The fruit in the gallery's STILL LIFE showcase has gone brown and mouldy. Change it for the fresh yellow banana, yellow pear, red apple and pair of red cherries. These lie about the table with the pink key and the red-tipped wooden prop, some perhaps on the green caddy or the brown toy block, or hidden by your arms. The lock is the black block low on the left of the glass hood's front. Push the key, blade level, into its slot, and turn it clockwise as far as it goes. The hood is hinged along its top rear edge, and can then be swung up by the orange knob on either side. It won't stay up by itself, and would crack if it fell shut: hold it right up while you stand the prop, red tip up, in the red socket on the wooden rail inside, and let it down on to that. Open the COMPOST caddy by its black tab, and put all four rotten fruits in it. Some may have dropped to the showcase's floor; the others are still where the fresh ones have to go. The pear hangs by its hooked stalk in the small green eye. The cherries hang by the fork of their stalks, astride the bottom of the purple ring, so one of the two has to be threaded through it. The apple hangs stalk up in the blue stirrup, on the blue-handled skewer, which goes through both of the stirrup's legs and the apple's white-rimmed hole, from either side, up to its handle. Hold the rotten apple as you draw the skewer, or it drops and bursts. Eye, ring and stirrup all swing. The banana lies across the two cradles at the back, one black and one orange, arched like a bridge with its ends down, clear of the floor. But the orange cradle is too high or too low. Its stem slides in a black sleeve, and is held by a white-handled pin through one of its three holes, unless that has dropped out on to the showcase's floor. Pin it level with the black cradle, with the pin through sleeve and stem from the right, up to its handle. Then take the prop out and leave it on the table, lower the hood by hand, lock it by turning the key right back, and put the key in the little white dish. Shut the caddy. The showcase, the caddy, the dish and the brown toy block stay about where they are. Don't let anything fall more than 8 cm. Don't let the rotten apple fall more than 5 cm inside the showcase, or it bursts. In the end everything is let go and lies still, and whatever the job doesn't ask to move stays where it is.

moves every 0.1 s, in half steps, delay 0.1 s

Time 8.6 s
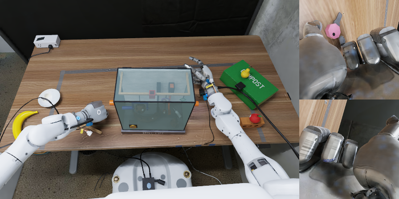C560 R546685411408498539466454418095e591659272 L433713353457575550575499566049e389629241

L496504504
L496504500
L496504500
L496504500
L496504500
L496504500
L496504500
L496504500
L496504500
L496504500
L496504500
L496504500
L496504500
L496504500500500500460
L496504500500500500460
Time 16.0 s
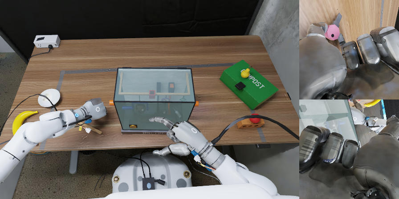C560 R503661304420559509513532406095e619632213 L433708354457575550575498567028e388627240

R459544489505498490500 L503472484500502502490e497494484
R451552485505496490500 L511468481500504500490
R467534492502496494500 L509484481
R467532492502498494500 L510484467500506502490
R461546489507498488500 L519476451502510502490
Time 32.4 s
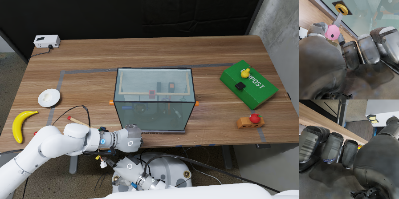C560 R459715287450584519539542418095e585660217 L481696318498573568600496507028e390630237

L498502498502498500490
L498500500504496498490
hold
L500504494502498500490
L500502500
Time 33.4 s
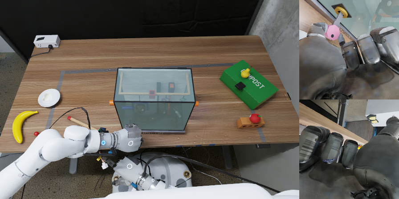C560 R459715287450584519539542418095e585660217 L481696319497572570600496509028e390631235

L499496512
L499496508
L500496506
L500496506
L500496506
L500496506
L500496506
L500496504
L500496504
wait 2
L499500510
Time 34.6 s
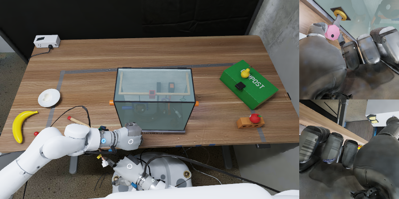C560 R459715287450584519539542418095e585660217 L481696321497571570600496509028e390632237

L501500516
L501502516
L501502512500500504490
L499502510499500508490
L502502504501500518490
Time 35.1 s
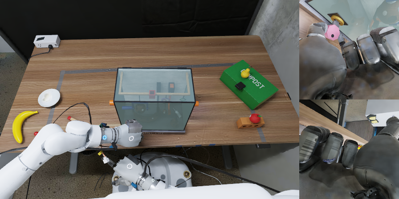C560 R459715287450584519539542418095e585660217 L481696324495571570600498509028e392635241

L502502500500500528490
L502500500500502532490
L502498502500502532490
L504498502502502532490e526512582
L504498504502502534490e524500590
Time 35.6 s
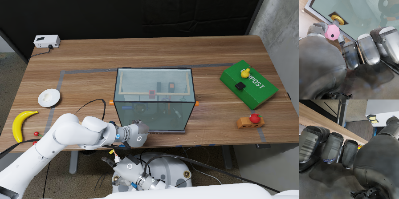C560 R459715287450584519539542418095e585660217 L481697324475567570596524511028e399641254

L500496506500504534490
L501496510502504532490
L503496510502504532490
L503498508502504532490e534476591
L505498508502502532490e534468593
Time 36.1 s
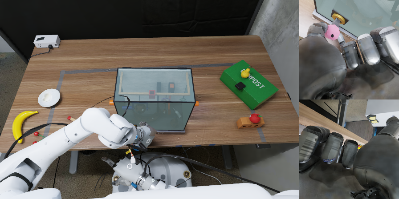C560 R459715287450584519539542418095e585660217 L481697323457557570585551510028e408639276

L503494510502502532490
L505494508502504532490
L503490510502506532490e546366638
L505488512502506534490e571364627
L507488513500506534490
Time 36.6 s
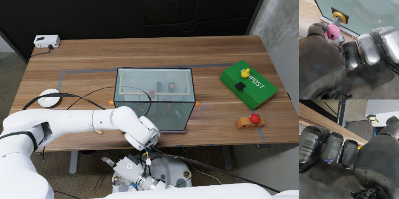C560 R459715287450584519539542418095e585660217 L481698322443545569569572511028e417623299

L509488515502508532490
L509490515504508532490e616412564
L509492511504506532490e625420549
L511490513504506534490
L511492511505506520490
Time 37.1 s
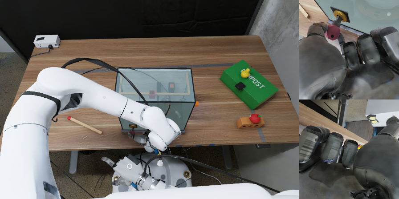C560 R459715287450584519539542418095e585660217 L481698322433528569546589508028e440602316

L511496509504506506490e534484504
Le512488503
hold
hold
hold
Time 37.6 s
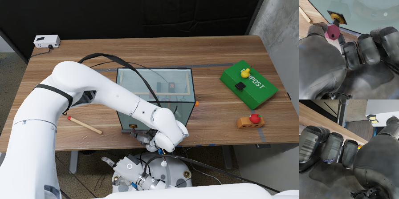C560 R459715287450584519539542418095e585660217 L482697323433523571541591509028e449599317

hold
L498502500500500500523
L498500500500500500523
L498500500500500500518
hold
L498502498
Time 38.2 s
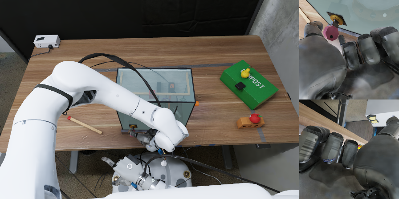C560 R459715287450584519539542418095e586660216 L482697324433523571541591509045e449598317

hold
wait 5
R526496496500504500460
R551492490500510502460
R569492483498512500469 Le522466504
R574492479498512500484 Le530454504
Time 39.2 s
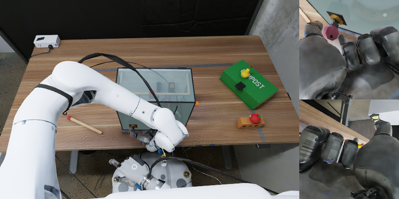C560 R465714287450584522534542416048e589657214 L482698323433524570541591508045e449598317

R571488483498512502495 L505488510
R571490483498512500500 L504494504
R573488483498512500500 L498504498e530460500
R573488483496512500500 L498504496e538448501
R573488485496512500500 L501492508
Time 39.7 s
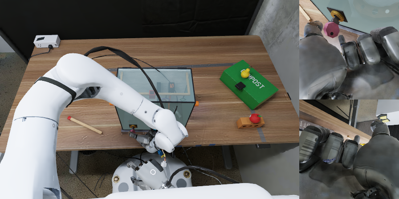C560 R483710284452583527524542413036e600647206 L482698323433524570541591508045e454591318

R573486487496512500500 L500496504
R573486487496512500500 L496504498e534460496
R573482489494512498500 L496504498e542452495
R573482491492514497500 L501494508
R571480493494514498500
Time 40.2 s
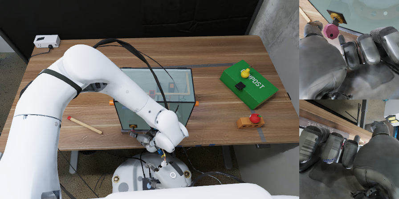C560 R503705283455584529512538409036e611634202 L483696324434523571541591509045e460584317

R570480497492512495500 L496504496e524474496
R570478503492510497500 L498504498e528472494
R570476505492508497500 L502498504
R565476513492506497500
R561470522492506497500 L496502498
